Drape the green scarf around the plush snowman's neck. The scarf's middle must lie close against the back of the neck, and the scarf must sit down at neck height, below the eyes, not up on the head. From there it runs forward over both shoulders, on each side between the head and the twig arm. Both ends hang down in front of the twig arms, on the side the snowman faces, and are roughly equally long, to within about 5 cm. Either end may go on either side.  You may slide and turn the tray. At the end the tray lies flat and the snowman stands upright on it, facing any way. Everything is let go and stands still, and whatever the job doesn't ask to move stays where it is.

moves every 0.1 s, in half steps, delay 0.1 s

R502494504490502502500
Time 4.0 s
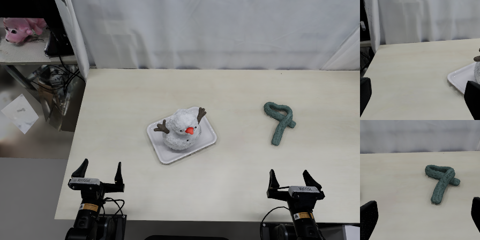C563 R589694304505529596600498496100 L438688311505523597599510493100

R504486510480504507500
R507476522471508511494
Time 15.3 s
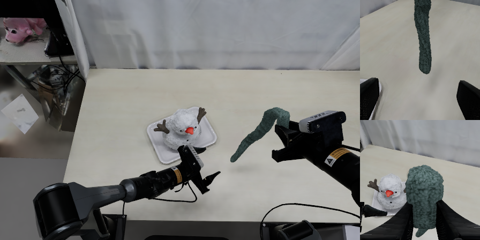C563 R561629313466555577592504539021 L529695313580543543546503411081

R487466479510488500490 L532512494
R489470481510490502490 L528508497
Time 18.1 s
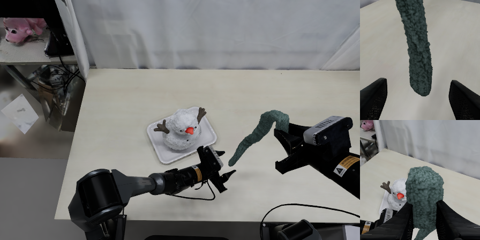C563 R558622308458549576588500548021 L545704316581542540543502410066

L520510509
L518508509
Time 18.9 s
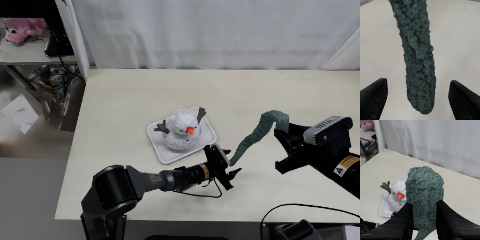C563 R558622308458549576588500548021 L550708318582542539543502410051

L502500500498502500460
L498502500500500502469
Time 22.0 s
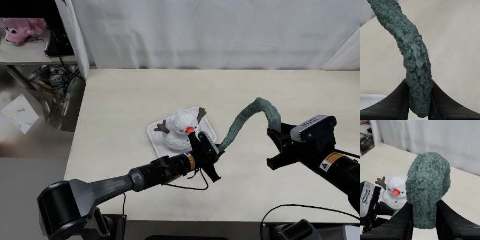C563 R557630312460552576588498548021 L533684320574550544546511412016

R489542529492500492490 L430440501500492508490
R491536522492500492490 L446454499500494506490
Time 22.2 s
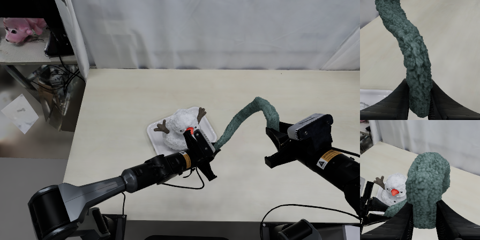C563 R556632314461553575588497548021 L528680321572551547547513413016

R491536524494500494490 L444460499496494506490
R489534529494500494490 L434460499494490508490
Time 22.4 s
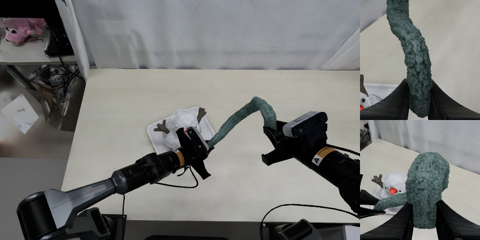C563 R556633316462554575588496548021 L524678321570553548549513414016

R488538533494500494490 L422456498494488510490
R489532525494500494490 L442462497496492506490
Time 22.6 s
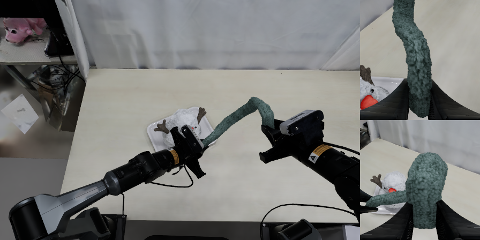C563 R555635318462555575588496547021 L517675321567556549551513415016

R487532531496500492490 L438474501492488508490
R486532539498498490490 L428480503488484511490
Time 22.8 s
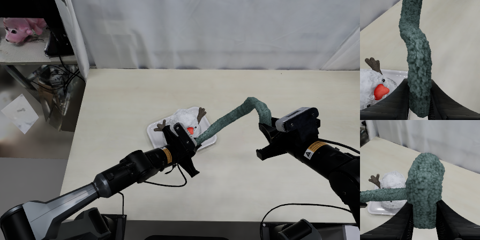C563 R554636319463555574588495548021 L513673321564558550553513416016

R484534545497496488490 L420482502487480513490
R487540557501492478490 L414482502482476511490
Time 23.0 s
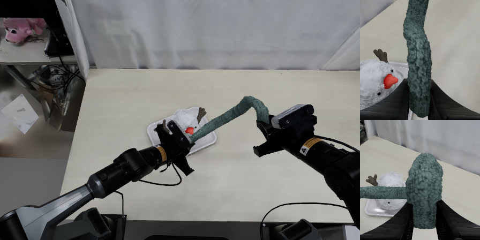C563 R553637323463556574588493548021 L506673322559563551558512419016

R489544567503486470490 L412480504480470507490
R495538556503488472490 L432482503484476505490
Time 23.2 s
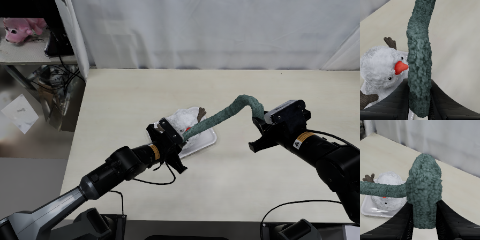C563 R552640328465558574585487551021 L499672323553567552564510423016

R497540560503486470490 L434478501484474501490
R495542566504484466490 L430476503484470499490
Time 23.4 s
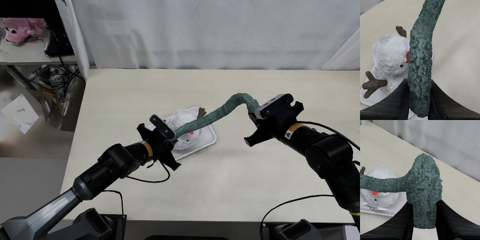C563 R551644332468561572582480554021 L494671323548570553569507428016

R497532556505486472490 L444478501488476499490
R495538558501486474490 L448474502490476496490
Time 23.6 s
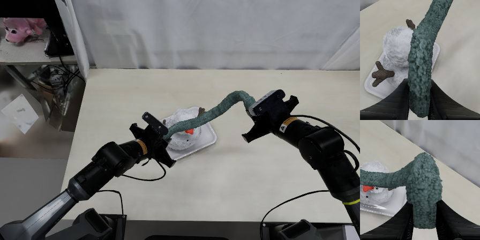C563 R551647337469563572577472557021 L488670324543572554575504434016

R497544564499484472490 L448468504492474494490
R497548564499484472490 L448466506494472494490
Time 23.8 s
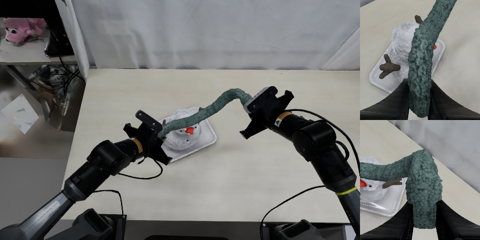C563 R551650342471564571573467560021 L485669325541573555579502439016

R493556564495486476490 L450460510498474494490
R489560563491490480490 L453454516502476494490
